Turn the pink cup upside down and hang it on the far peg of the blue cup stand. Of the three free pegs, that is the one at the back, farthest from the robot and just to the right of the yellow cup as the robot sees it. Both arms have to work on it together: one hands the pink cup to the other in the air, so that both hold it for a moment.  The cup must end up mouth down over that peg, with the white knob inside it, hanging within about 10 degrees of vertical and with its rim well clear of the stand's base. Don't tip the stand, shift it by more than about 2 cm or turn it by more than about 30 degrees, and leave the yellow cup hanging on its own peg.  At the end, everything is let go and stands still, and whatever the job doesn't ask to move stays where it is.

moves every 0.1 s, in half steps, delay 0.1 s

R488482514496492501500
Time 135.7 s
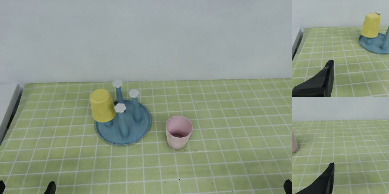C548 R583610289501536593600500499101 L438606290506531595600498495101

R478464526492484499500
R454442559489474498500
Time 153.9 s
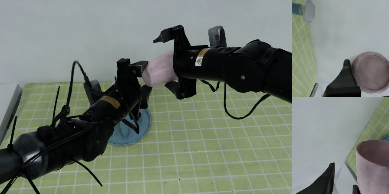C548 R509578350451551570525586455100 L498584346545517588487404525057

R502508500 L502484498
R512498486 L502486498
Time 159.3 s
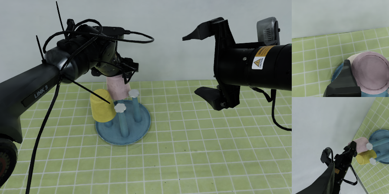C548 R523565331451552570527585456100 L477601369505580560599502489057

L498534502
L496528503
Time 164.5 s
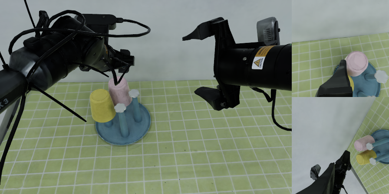C548 R523565331451552570527585455100 L475586361506573568599501490067

hold
hold
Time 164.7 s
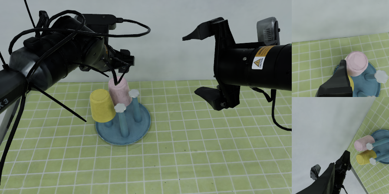C548 R523565331451552570527585455100 L475586361506573568599501490067

hold
hold
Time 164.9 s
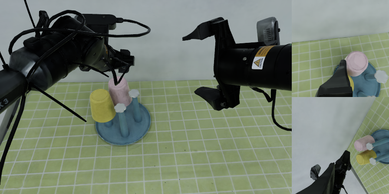C548 R523565331451552570527585455100 L475586361506573568599501490067

done
